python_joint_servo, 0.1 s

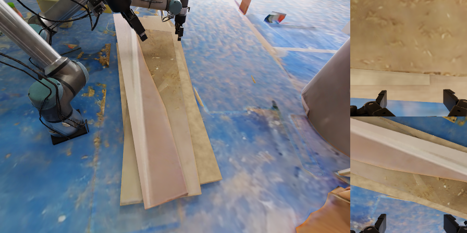R joints 46 -127 112 -95 -70 -41, 374 -280 416, 47 2 -88, -1 100 2, 88. L joints 76 -34 41 -98 -90 5, 849 160 91, 0 0 -100, 32 95 0, 88. Camera 127 -884 755, 39 49 -78, 86 -50 11
right.servo_j([0.802, -2.217, 1.947, -1.656, -1.221, -0.707])
right.gripper.move(0.088)
left.servo_j([1.330, -0.589, 0.721, -1.702, -1.570, 0.093])
left.gripper.move(0.088)

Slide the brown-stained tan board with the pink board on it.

left.servo_j([1.330, -0.589, 0.724, -1.704, -1.570, 0.091])
left.gripper.move(0.084)
